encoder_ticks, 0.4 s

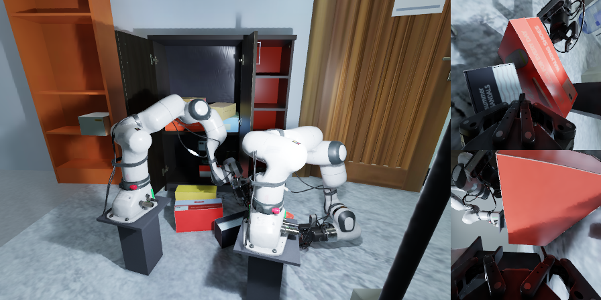R joints -35 90 -16 -81 38 79 -103, 215 -425 127, -29 95 -12, 13 -9 -99, 82. L joints -30 63 -21 -104 -60 159 81, 311 -206 157, -33 -52 -79, -79 -31 53, 1. Camera -730 -333 921, 91 26 -33, 27 -96 1
1646,3069,1860,1131,2485,2948,873,82,1712,2766,1805,870,1367,3858,2973,1

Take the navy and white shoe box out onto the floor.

1644,3086,1865,1154,2486,2938,872,82,1688,2794,1820,903,1391,3865,2939,0
